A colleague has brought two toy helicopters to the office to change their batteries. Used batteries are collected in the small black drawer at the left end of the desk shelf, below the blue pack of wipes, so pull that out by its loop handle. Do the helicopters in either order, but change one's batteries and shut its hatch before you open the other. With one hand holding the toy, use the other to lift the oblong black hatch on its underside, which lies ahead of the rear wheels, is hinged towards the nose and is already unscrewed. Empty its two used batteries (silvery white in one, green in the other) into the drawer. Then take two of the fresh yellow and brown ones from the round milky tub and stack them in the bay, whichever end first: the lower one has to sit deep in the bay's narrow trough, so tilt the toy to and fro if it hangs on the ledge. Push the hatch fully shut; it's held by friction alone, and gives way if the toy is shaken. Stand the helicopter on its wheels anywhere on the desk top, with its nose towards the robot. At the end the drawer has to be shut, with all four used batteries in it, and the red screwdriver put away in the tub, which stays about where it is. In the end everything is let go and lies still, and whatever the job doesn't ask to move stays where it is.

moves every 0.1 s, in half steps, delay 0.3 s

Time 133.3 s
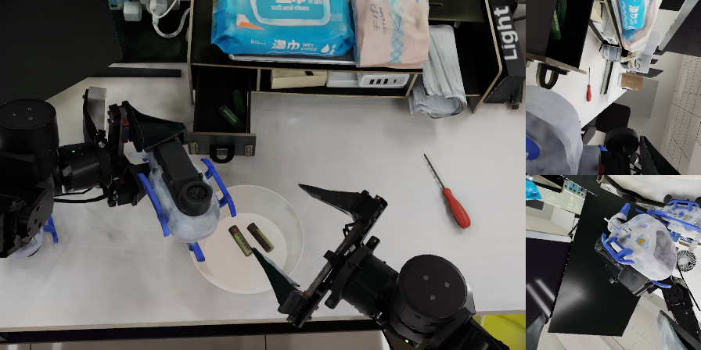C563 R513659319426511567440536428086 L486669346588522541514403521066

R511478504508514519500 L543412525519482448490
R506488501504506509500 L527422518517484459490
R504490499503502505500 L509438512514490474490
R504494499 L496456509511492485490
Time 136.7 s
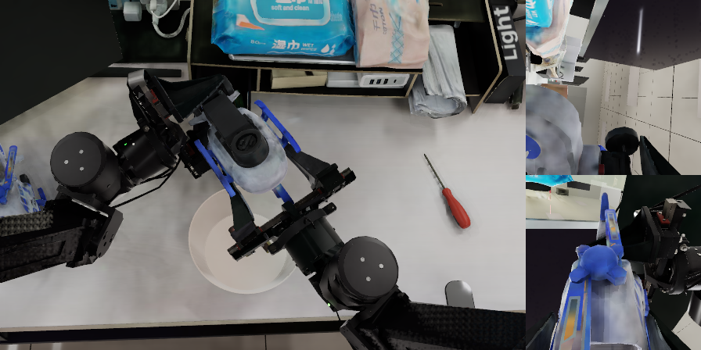C563 R506655337442488581419523446069 L500652353581477553468406508066

hold
hold
L500500500500500500514
L502500500500500500514
L500500500500500500512
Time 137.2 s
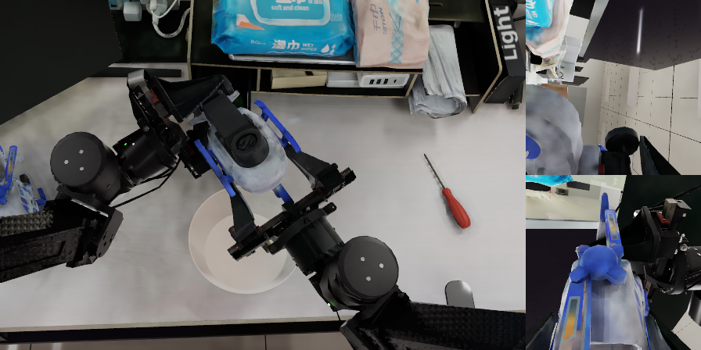C563 R506655337442488581419523445069 L500652353581477553468406508066

R502494501 L500506500
R502494501 L500506500
R502494501 L502506500
R502494501 L502504500
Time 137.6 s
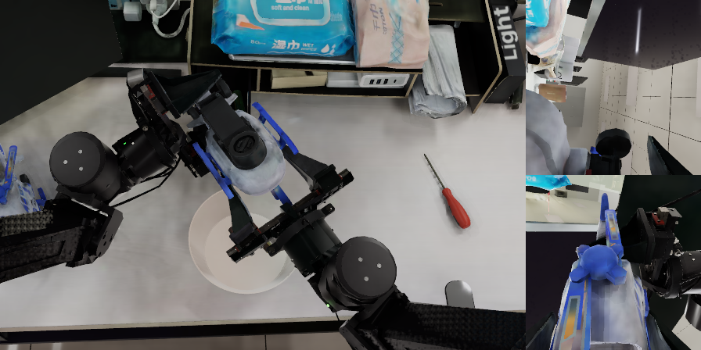C563 R505656337442490581420523445069 L500651353581476553468406508079

R502494501 L500504500
R502494501 L500506500
R502494501 L478512487
R502494500 L459518473
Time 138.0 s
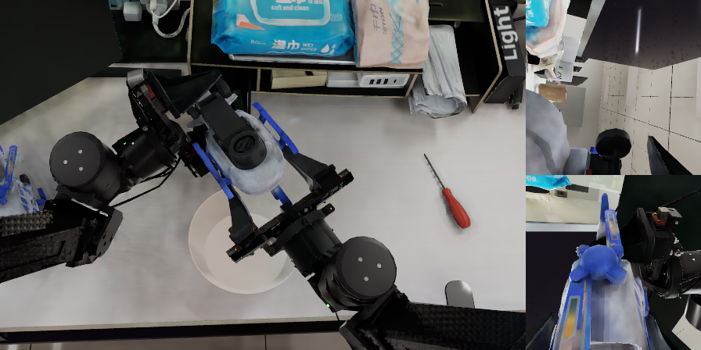C563 R505656337442490581420523445069 L500651353581476553468406508079

R502494500 L439518451499502502500
R502494500 L435516433
R500496500 L456506424489508507500
L479500421480512513500
L492500432470516519500
